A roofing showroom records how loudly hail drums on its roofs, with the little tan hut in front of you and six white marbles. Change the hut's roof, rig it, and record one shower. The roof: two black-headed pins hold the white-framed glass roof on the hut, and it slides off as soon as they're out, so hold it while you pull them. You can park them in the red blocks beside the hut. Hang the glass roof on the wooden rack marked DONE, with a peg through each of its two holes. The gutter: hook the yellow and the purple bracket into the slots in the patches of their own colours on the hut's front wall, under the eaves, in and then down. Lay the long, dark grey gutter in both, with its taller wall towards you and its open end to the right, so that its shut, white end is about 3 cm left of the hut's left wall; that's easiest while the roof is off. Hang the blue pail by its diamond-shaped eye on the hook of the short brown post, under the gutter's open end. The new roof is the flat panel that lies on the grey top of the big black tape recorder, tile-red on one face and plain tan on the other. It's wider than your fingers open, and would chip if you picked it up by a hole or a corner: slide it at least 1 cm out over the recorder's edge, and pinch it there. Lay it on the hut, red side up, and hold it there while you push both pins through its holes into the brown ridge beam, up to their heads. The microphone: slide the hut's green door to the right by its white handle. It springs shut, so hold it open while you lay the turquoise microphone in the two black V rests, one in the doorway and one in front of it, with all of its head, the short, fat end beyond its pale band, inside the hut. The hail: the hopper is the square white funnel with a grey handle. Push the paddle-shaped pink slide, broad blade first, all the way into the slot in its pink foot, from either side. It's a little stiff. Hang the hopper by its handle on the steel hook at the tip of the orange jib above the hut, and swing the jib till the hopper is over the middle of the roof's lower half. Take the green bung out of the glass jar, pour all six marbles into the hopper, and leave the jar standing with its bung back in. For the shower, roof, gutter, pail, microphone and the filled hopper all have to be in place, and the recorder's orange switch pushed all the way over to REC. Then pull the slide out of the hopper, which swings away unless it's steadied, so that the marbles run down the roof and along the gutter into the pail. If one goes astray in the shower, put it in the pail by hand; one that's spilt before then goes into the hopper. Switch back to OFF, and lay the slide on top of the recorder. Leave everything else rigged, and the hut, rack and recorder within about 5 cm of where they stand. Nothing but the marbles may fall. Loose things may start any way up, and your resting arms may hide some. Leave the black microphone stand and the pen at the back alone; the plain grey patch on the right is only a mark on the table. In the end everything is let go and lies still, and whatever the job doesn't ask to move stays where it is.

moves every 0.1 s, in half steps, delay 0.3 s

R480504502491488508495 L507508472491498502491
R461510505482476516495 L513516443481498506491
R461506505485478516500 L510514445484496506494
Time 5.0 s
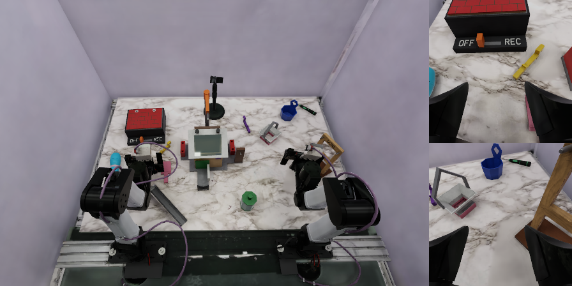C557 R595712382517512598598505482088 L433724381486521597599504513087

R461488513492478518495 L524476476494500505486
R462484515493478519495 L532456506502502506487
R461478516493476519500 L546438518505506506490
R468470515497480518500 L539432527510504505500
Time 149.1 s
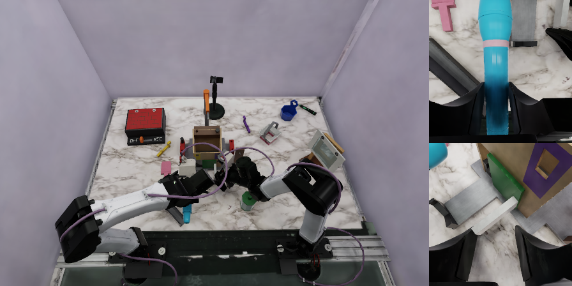C557 R508732364427546550558503582057 L480716335495581558600502505034

R526476520513506502500
R526476520513506502500
R526476520513506502500
R523476520513506502500
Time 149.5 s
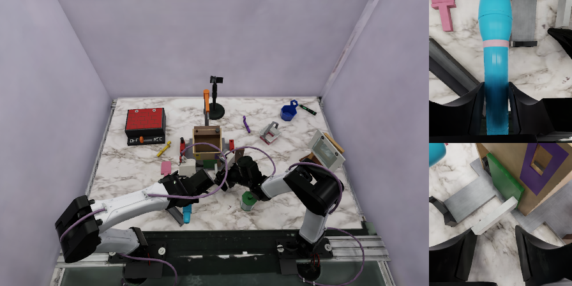C557 R509732364426547549557504582058 L480716335495581558600502505034

R523476520513506502500
R523476520514506501500
R523476520513506502500
R523476520513506502500
R523476520513506502500
R523476520513506502500
R523476520513506502500
R520476520513504502500
R509476519513504502500
R502478517511502504500
R497478518511504504500
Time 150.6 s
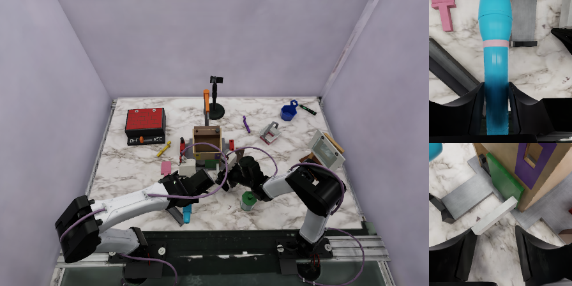C557 R512732364427547550558503581058 L480716335495581558600502505034

R497478518510504505500
R497478518510504505500
R497478518510504505500
R497478518510504505500
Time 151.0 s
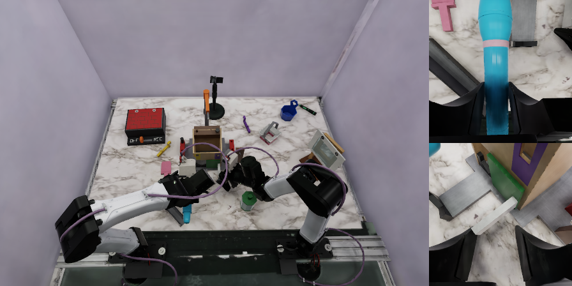C557 R512732364427547550558502582058 L480716335495581558600502505034

R497478518510504505500
R497478518510504505500
R499478517510504505500
R503478516510504505500 L520506504
R508478515510504505500 L538512507496500498490
R513480512508504503500 L556516509
R513480512507504505500 L569512514496500493490
R509480513507502505500 L571498514499500487490
R503480513507502505500 L567494516501500486490
R502482511507502505500 L560494516501500486490
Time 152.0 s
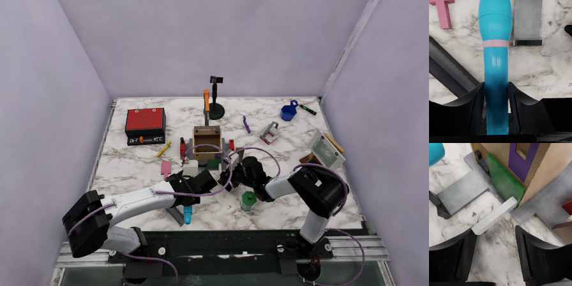C557 R514731364428547551558501581058 L481720335491583555600507506034

R502482511507502505500 L554498516499500487490
R502482511507502505500 L550498514499500487490
R502482511507502505500 L543496515501500489490
R502482511507502505500 L536496519501500489490
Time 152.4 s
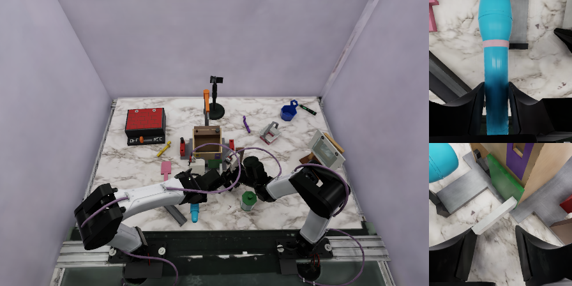C557 R515731364428547551558501581058 L487722336492583555600505506034

R499482511505502506500 L531496523502500490490
R499482511505502506500 L530496525502502490490
R499482511505502506500 L527496522502502493490
R499482511505502506500 L525494516502502493490
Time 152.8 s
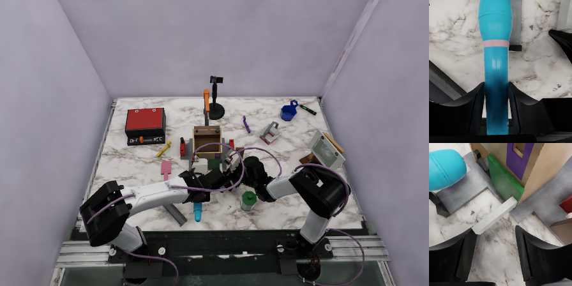C557 R515731364428546551558500581058 L489723337493584554600504506034

R499482511505502506500 L525492510502502493490
R499482511505502506500 L525490510502502493490
R499484511504502504500 L524490509500502494490
R499484511505504503500 L524490509500502494490
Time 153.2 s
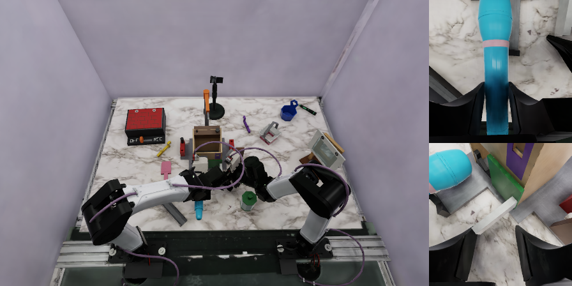C557 R515731364428546551558500582058 L490724339494584554600503507034

R499484511505504503500 L524490509500502494490
R498484510505504503500 L522490507500502494490
R498484510505504503500 L521490508500502494490
R498484510505504503500 L519492507500502494490
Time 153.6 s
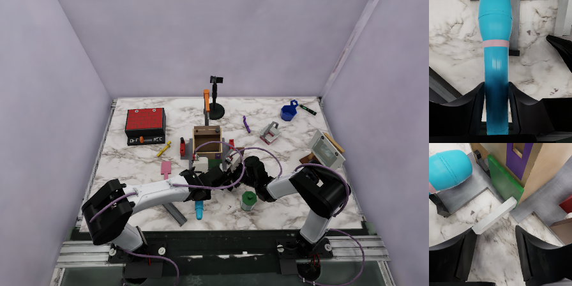C557 R515731364427546551558501582059 L490724339494584554600503507034

R498486510505504503500 L515494505
R498486510505502503500 L512494505
R498486510505504503500 L512494505
R498486510505504503500 L514494507
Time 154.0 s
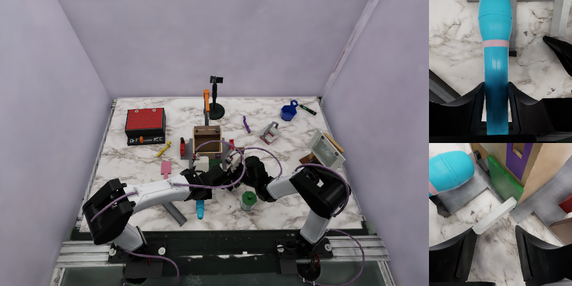C557 R515731364427546551558501582059 L491723340495584554600502507034

R498486510505502503500 L514494507
R498486510505502503500 L512494505
R498486510505504503500 L514494507
R498486510505502503500 L514494507
R498486510505502503500 L514494507
R498486510505504503500 L514494507
R498486510505504503500 L514494507
R498486510505504503500 L512496505
R498486510505504503500 L508496503
R498486510505504503500 L504498502
R498486510505502503500
R498486510505502503500
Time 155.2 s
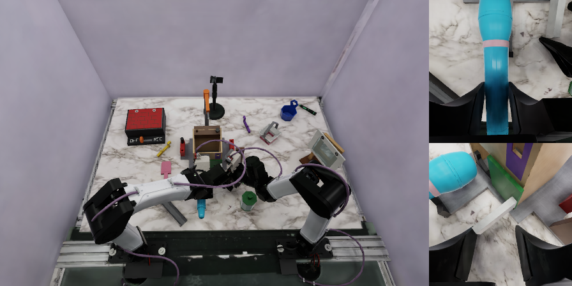C557 R515731364427546551558501582059 L493723340496584554600501506034

R498488510
R498488510
R498490510
R498494504501502501500 L504500510
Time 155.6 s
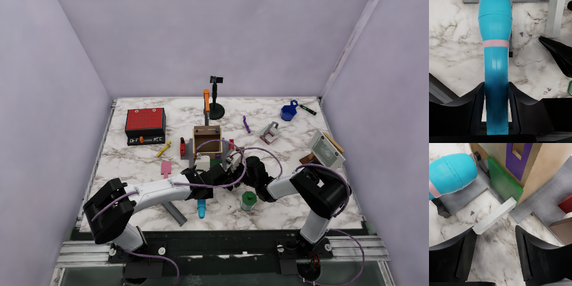C557 R515730364427545552558500581059 L493722340496584554600500506034

R501498501500500500500 L505502517
R501500499 L504504523
L503504521
L502502517
L502500517
L500500518
L500500516
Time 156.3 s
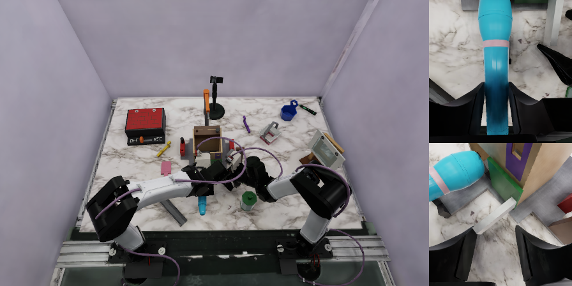C557 R515730364427545552558500581059 L493723344496584554600500507034

L501502510
L503502503
hold
hold
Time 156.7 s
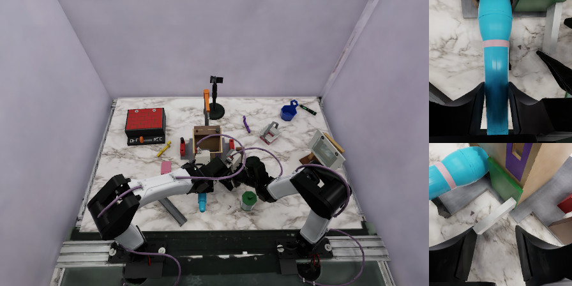C557 R515730364427545552558500581059 L493723346496584554600500506034

hold
L501504504501500501490
L501506510
L499508514503500503490
L497506518505500503490
L497504521507500502490
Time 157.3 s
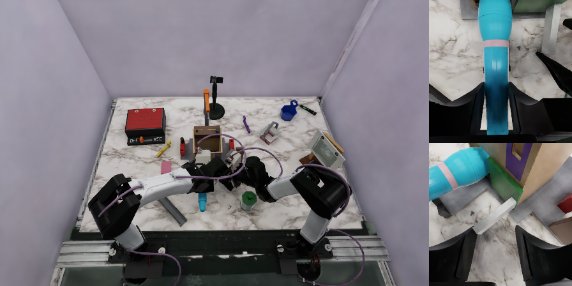C557 R515730364427545552558500581059 L493723347497584554600500506034

L495502518507500502490
L493504519508498503490
L490506519507498505490
L488506516505498506490
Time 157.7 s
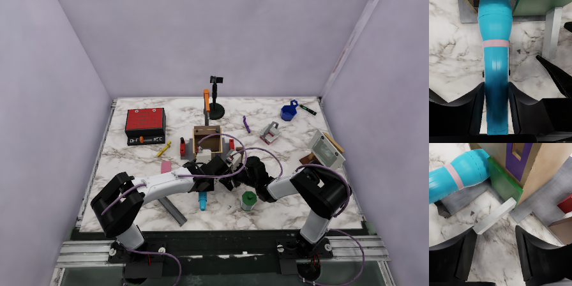C557 R515730364427545552558500581059 L494724348496584555600501505034

L487508519505498506490
L489508518507498505490
L489506515507498505490
L488508516505498506490
